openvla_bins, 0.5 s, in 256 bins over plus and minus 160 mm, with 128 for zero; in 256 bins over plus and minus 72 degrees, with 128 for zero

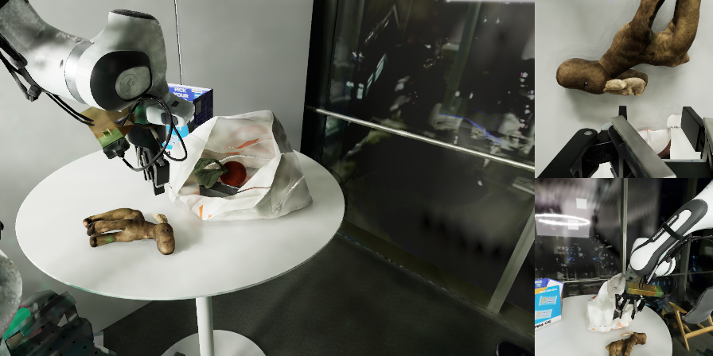R -251 11 724, -11 79 60, -59 -54 60, 53. Camera 484, 5 -89 -45

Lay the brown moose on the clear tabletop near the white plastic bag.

87 146 119 119 140 135 156
